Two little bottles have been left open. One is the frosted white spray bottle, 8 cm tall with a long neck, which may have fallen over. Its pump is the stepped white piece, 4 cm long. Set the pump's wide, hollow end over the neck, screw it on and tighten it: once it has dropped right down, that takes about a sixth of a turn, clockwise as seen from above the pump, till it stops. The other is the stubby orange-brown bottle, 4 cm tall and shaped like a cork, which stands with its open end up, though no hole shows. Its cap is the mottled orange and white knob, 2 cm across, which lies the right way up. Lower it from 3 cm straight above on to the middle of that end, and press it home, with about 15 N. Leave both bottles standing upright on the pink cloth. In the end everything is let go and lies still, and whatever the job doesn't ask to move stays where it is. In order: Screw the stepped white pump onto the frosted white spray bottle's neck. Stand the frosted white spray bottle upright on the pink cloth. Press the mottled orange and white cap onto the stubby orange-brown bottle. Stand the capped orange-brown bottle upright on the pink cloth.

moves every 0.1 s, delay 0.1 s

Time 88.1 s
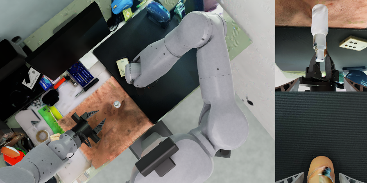C585 R502836287500600500506500400028e547713309 L465803250557562554431500572040e422687198

R500499500500500500487
R500500500500500500487
R500500500500500500487
R500499500500500500494
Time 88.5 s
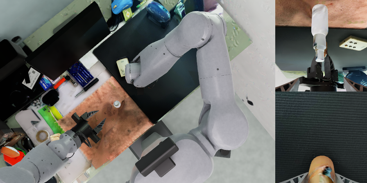C585 R502836287500600500506500400022e547713309 L465803250557562554431500572040e422687198

R500499500500500500494
R500497500500500500494
R500494500500500500504
R499487497
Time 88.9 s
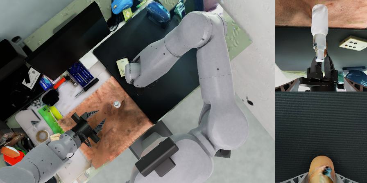C585 R502835287500600500506500400022e547712309 L465803250557562554431500572040e422687198

R498481494
R491485478
R486492464
R483498448
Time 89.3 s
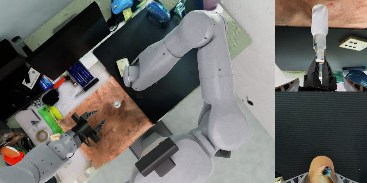C585 R499830279500600501505501400022e544711308 L465803250557562554431500572040e422687198

R482500442
R483501442
R484503446
R490508463
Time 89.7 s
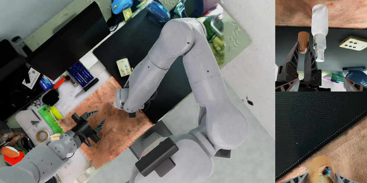C585 R492830258500600500505500400023e531716304 L465803250557562554431500572040e422687198

R494512479
R498511493
R500509497
R500505500
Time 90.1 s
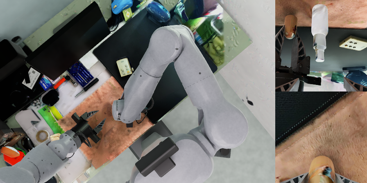C585 R491835253500600500506500400023e525720301 L465803250557562554431500572040e422687198

R500503499
hold
hold
hold
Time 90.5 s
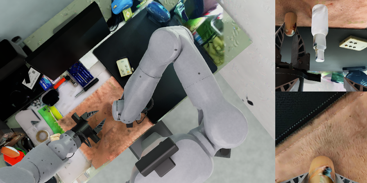C585 R491835253500600500506500400023e525721301 L465803250557562554431500572040e422687198

hold
R500500500500500500519
R500500500500500500519
R500500500500500500512
hold
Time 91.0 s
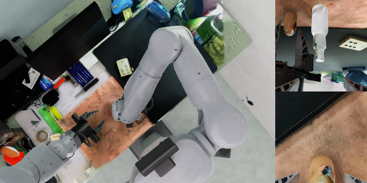C585 R491835253500600500506500400040e525721301 L465803250557562554431500572040e422687198

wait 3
R500494500
R500488500
R500472501
R500459502
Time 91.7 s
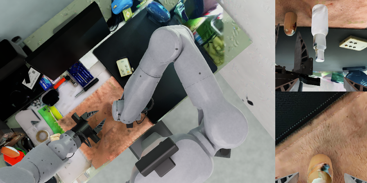C585 R491830252501600499506499400040e526718301 L465803250557562554431500572040e422687198

R497466502
R497478503
R500490502
R499496501
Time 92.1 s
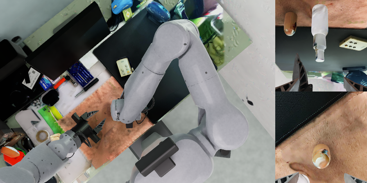C585 R491821253500600500506500400040e528711302 L465803250557562554431500572040e422687198

hold
hold
hold
hold
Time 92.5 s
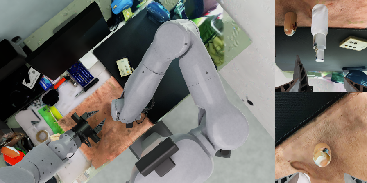C585 R491821253500600500506500400040e528710302 L465803250557562554431500572040e422687198

hold
hold
hold
hold
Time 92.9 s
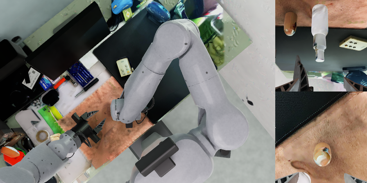C585 R491820253500600500506500400040e528710302 L465803250557562554431500572040e422687198

hold
hold
hold
hold
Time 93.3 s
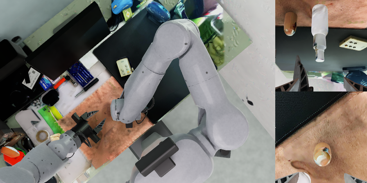C585 R491820253500600500506500400040e528710302 L465803250557562554431500572040e422687198

done
